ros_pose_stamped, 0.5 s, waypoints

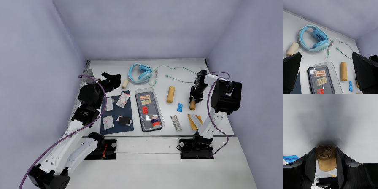R 312 -358 15, -1 0 -100, -29 -96 0, 35. L 304 200 320, 98 -17 -1, -13 -77 62, 96. Camera -114 37 846, 51 0 -86, 0 -100 0
right_pose: {position: {x: 0.3116, y: -0.3579, z: 0.0146}, orientation: {x: -0.989, y: 0.147, z: 0.003, w: 0.000}}
right_gripper: {position: 0.0355}
left_pose: {position: {x: 0.3039, y: 0.1998, z: 0.3204}, orientation: {x: 0.688, y: 0.175, z: 0.643, w: 0.289}}
left_gripper: {position: 0.0960}

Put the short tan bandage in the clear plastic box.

right_pose: {position: {x: 0.3050, y: -0.3425, z: 0.1047}, orientation: {x: -0.990, y: 0.139, z: 0.010, w: 0.001}}
right_gripper: {position: 0.0243}
left_pose: {position: {x: 0.3039, y: 0.1997, z: 0.3207}, orientation: {x: 0.687, y: 0.175, z: 0.643, w: 0.290}}
